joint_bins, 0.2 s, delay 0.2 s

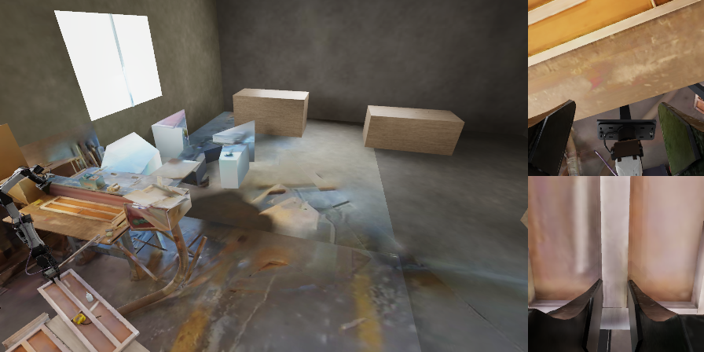R joints -100 83 29 -2 -6 -9, -35 -516 -4, 2 -57 -82, -100 -3 0, 24. L joints 11 86 110 -88 6 10, 274 272 300, 45 -2 -89, 0 -100 2, 87. Camera -186 -2428 1556, 71 50 -50, 58 -82 0

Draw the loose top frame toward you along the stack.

128 130 126 132 128 128 23 128 128 128 128 128 128 255
